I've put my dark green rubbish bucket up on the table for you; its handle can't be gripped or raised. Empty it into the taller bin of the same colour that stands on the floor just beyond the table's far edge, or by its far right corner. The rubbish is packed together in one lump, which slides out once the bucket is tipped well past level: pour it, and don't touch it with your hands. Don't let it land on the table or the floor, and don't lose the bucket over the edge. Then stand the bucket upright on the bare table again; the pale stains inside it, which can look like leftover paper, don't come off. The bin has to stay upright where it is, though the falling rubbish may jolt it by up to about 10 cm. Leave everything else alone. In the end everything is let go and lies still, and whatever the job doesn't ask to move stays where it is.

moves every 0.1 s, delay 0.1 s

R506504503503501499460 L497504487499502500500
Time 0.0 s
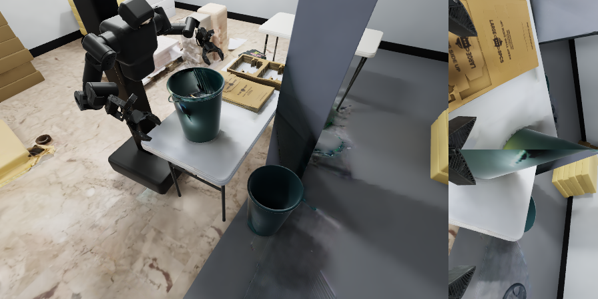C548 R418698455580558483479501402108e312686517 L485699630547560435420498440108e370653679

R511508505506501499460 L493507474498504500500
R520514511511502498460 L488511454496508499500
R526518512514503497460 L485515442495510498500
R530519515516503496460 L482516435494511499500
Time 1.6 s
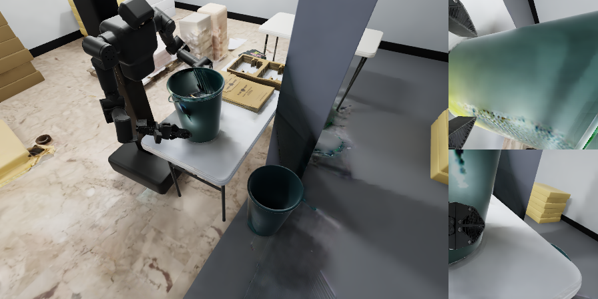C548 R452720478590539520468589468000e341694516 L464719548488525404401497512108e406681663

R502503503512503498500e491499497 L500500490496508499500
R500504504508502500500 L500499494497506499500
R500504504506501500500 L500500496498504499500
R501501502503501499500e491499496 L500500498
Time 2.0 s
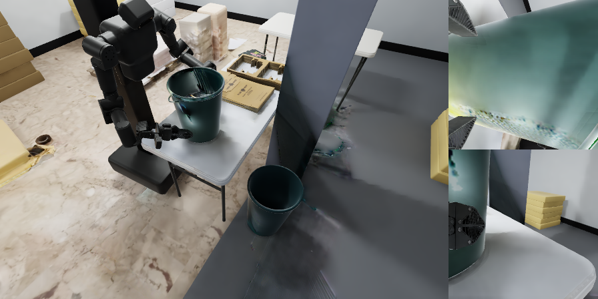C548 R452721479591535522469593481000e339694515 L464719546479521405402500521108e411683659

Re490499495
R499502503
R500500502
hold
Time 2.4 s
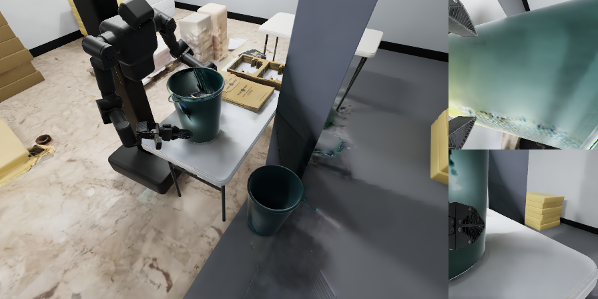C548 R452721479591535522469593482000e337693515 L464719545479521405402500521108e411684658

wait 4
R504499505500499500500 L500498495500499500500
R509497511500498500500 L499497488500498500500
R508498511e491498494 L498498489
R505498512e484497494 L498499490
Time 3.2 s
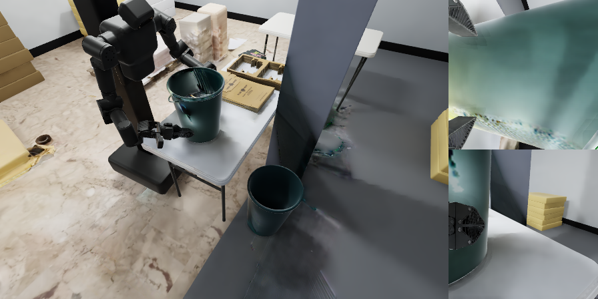C548 R455719481592533522470594482000e337693515 L463718542480521404402500520108e411684657

R500504514 L499500490
R501502515500498501500 L497498491
R502501514501498500500e488497494 L497498493
R503500519502497500500e485496491 L496497493499501500500
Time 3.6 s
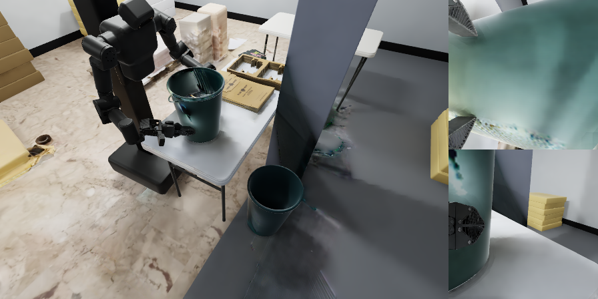C548 R455720484591534522469593482000e333693513 L463718539481522404402500519109e411685655

R502500524501495500500 L494496493
R502500527502494499500 L493495492498501500500
R503499530502493499500e490496492 L492494492497501500500
R504495530502493499500e487495488 L492490492497502500500
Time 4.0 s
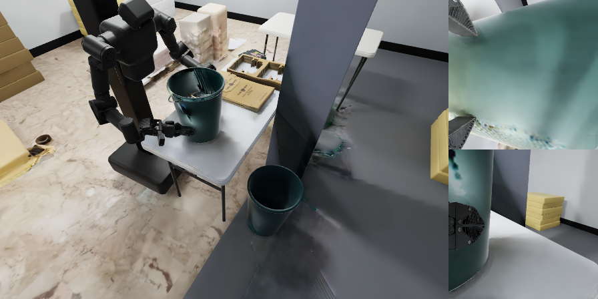C548 R456720483592535520469593482000e329691511 L464718539482521404402500519109e411685655

R504492531502493498500 L493486492497502500500
R504480531502493497500 L493476492497502500500
R505469531502493497500e492496490 L493465493496502499500
R506471531502492495500e492496490 L493470493496502499500
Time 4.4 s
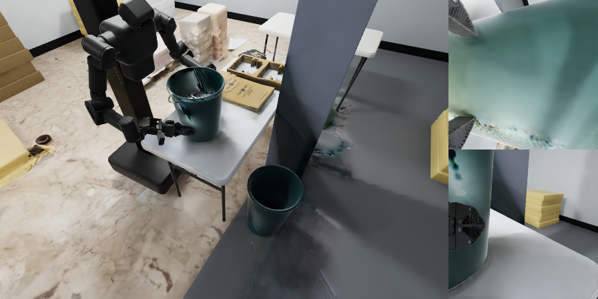C548 R456716483591536519467593482000e326690507 L464713538482521404402500519109e411685656

R504485532502492496500 L493483494497502500500
R504492532503493497500 L492491494497502500500
R504490532503493497500 L492490494497502500500
R505490532503493496500 L493490494497502500500
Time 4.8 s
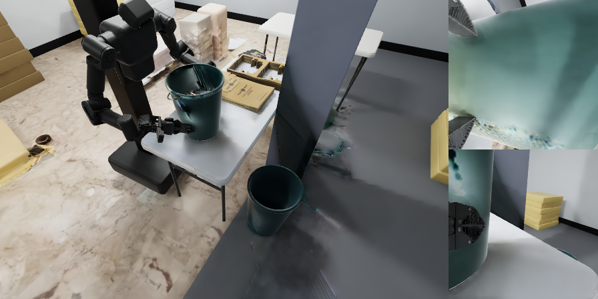C548 R456715483591536519467592481000e324689505 L464712538481521404402500519109e412684656

R505489531503492496500 L493490494497502500500
R505489531503492496500 L493490494497502500500
R505489531503493496500 L493490494497502500500
R505489531503493496500 L493490494497502500500
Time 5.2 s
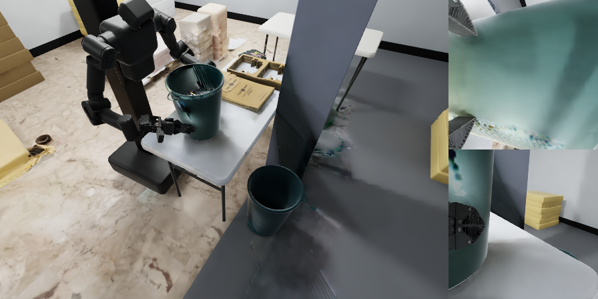C548 R455715483591536520467593481000e324689505 L464712538481521404402500519109e412684656

R505488531503493496500 L493490494497502500500
R505488531503493496500 L493490494497501500500
R505488531503492496500 L493490494497501500500
R505488531503492496500 L493490494497502500500
R505488531503493496500 L493489493497502500500
R505489531503493496500 L493489493497502500500
R505489531503493496500 L493490494497502500500
R505488531503493496500 L493489494497502500500
R505488531503493496500 L493489493497502500500
R505485529503493496500 L495486490496502504500
R505481527503493497500 L498482486495502509500
R509476522503493497500 L501477481494502514500
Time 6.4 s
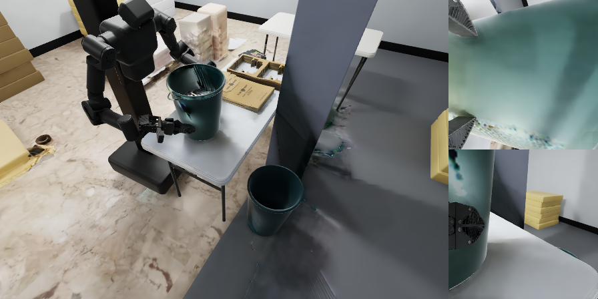C548 R455715483591537519466592482000e324689504 L464711538480520404402496520109e412685655

R512472517502493496500e504496483 L504475479494502517500
R514471524503492495500e504496483 L503477479495501516500
R516471525502492494500 L503482483497501513500
R521464535504490493500e510499488 L503486484497501512500
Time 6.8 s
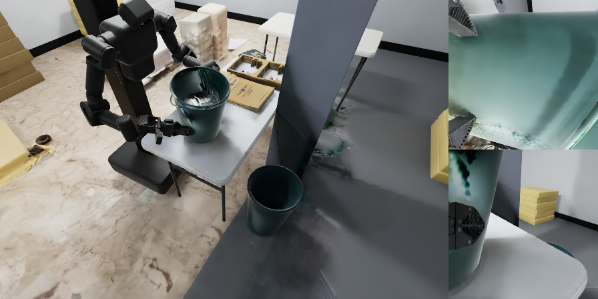C548 R456714476590540516463591482000e324688501 L466705532476510403406474521109e416687649

R520465531503491493500e508498487 L505485483497500512500
R525461541504489493500e510498486 L505480473496500519500e509508475
R525460542503488492500e512499489 L508477475495499513500
R523463542502488492500 L503486483497499513500
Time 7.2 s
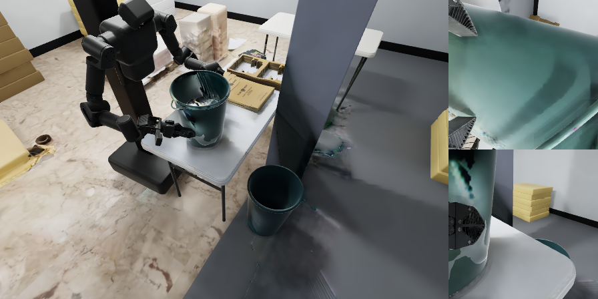C548 R455716467589544509458589484000e326687498 L469701525475502403413456521109e419689644

R535448567504483488500e516501490 L502493489499499508500
R534447570504483487500e513501492 L502494488499499506500e503502491
R525458560503485490500 L500494490
R542437592505478484500e516503497 L499494483498500504500e504502489
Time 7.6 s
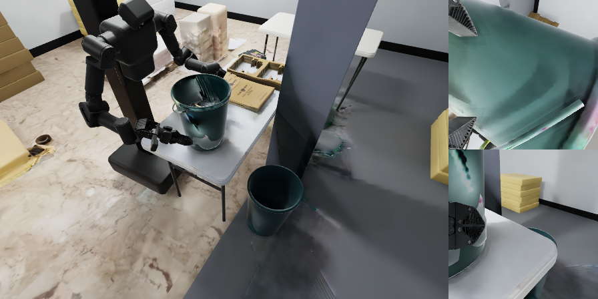C548 R457715467589545510457589485000e325687497 L471701525477501403414452519109e420689642

R532450573503482486500e510501496 L494493486498501503500e504501492
R525461566503484489500 L492495488
R542441602505476484500e514504500 L494498494
R528457577503482488500e508502498 L493498494
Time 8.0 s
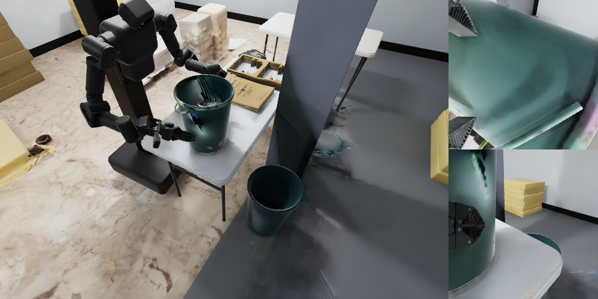C548 R457714462589545505456589485000e326687496 L474700524480501402414452517109e421689640

R532456597505478487500e508503501 L481496487498504502500e500502494
R524465584504481489500e507503503 L482496487498505502500e501501495
R520472574503483491500 L480497486498505502500e500502493
R534458613505475487500e509505505 L469497477497507503500e500503490
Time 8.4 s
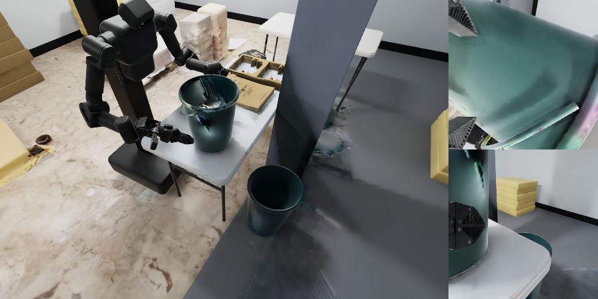C548 R458711463590543506458589485000e326687495 L476700524482502402413453516109e422689641

R519475572504485492500e504502501 L475496481498506503500e500502492
R500500500500500500500 L500500500500500500500
R500500500500500500500 L500500500500500500500
R505497526501496498500 L489502497
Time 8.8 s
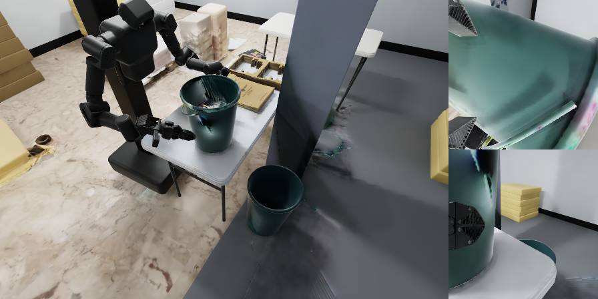C548 R459709463591541506460590485000e327687496 L479700526484503401412454513109e422689641

R502499517 L493502500
R498502502e497499499 L499502502
hold
hold
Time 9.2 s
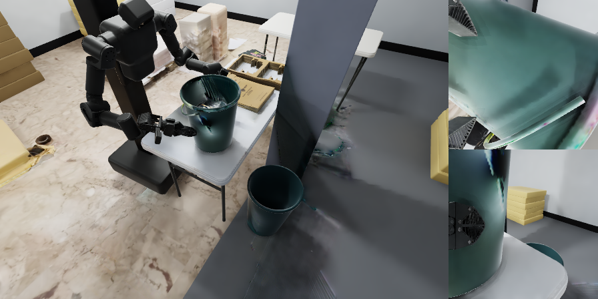C548 R459709468591540509462591485000e326687497 L477700525483502402413453514109e421689641

hold
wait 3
R499503495500499500500 L500503506500500499500
R498504490 L499505511501499497500
R498505485500498501500 L499507514501499497500
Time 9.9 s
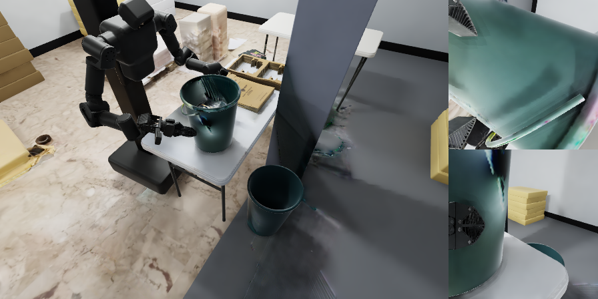C548 R459710467591540510462591485000e326687495 L476701528483503401412455514109e420689643

R499503488 L499505510
R503503488500499500500 L500507506502499497500
R507505490500497499500 L501509505502498494500
R509506489500496500500 L500509506502497493500
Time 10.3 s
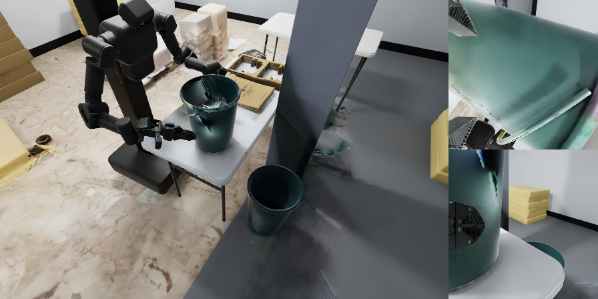C548 R460711464591540513462591484000e328685491 L476704531484505401410459512109e418688645

R509507489500496500500 L499511506502497494500
R510505491501497500500 L499509505502498494500
R510506492501497501500 L500509503502498494500
R512504494500496500500 L500508501502498494500
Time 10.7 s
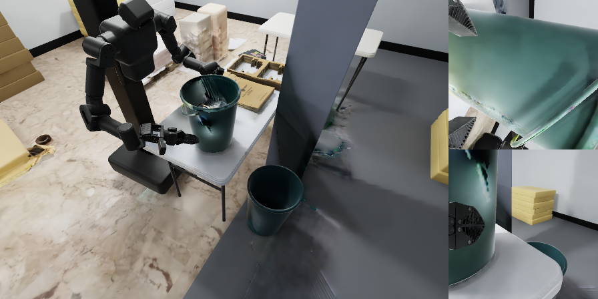C548 R464714460590540519463591483000e334683484 L477708533490510401405469507109e415688648

R513505493500496499500 L499509500502498494500
R514505494500496500500 L499509500502498493500
R512505494500497500500 L499508499502499494500
R513503495500497500500 L499508498502499495500
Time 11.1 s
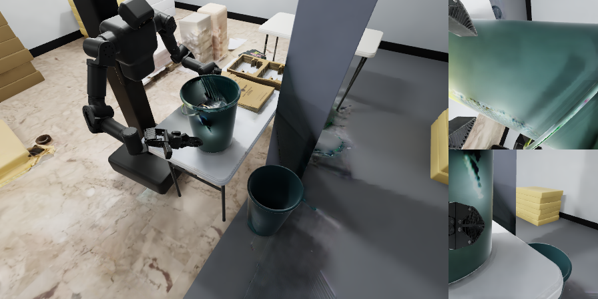C548 R468716459589539523465592481000e340681479 L477711533493514401403478504109e414688649

R512505497501497500500 L500508497502498494500
R513503497501497500500 L499508497502498495500
R511504497500497500500 L498507497501498496500
R511502497500497500500 L499506498501499496500
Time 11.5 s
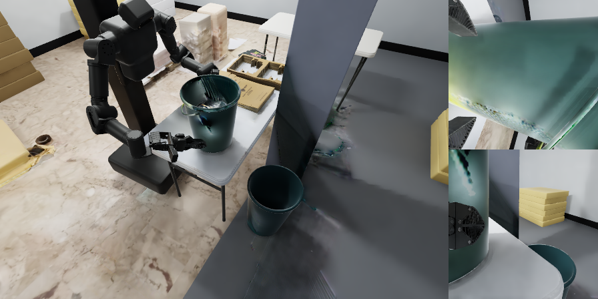C548 R473718458588539528465592481000e347679476 L477713532497517402401486501109e413688649

R509503497 L499506498501499496500
R507501497500499500500 L500504498501499497500
R506501500500498500500 L499504497501499498500
R506502501 L499504496
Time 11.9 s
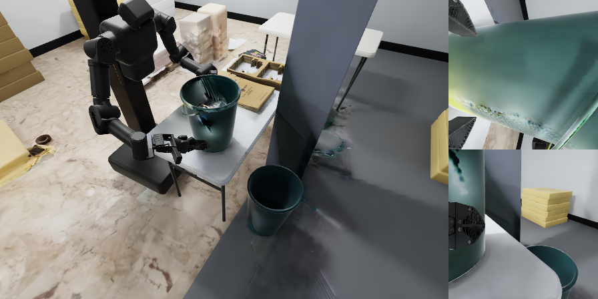C548 R476720457587539531466592480000e353676473 L478716532500519402400492499109e412688649

R507501500500498500500 L499503496500499498500
R507502501 L500503497500499497500
R506501500 L499503497
R505501501500499499500 L499504497501499499500
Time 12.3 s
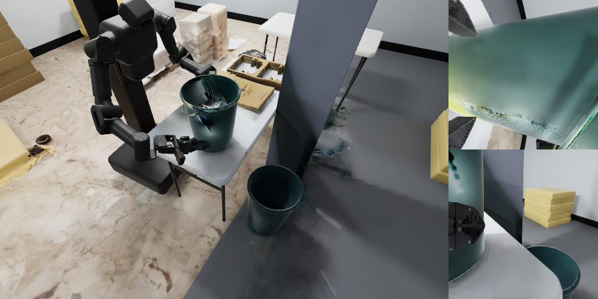C548 R478720457586539532466592479000e356675472 L477716531501519402400495498109e411689648

R505501500 L500503497
R505501500501499500500 L499502497501500498500
R505501501 L500503497
R504501502500499500500 L500501496
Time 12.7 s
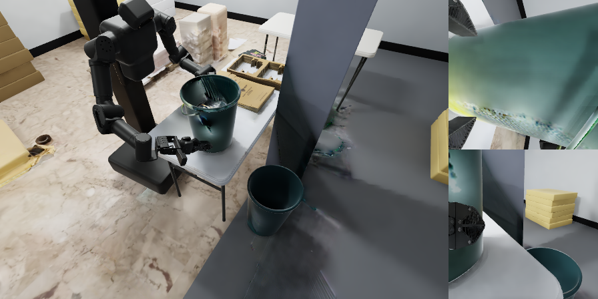C548 R480721457586538533467592480000e358674472 L477718530502521402400498497109e411689648

R504500504 L501501495500499499500
R504500504 L500501494
R504501504 L499501494
R504501503500499501500 L500501494
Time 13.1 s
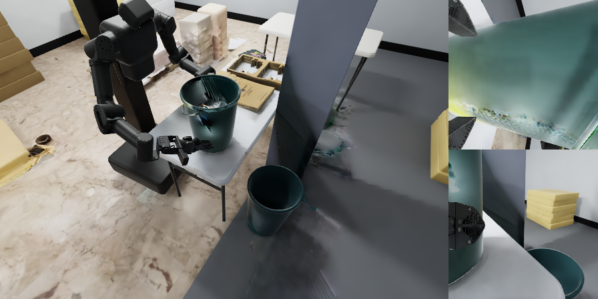C548 R482721459586538534468592480000e360674472 L477718528503521402400499497109e411689647

R503500503 L501500494500500499500
R502500501 L501500496
L501499498
hold
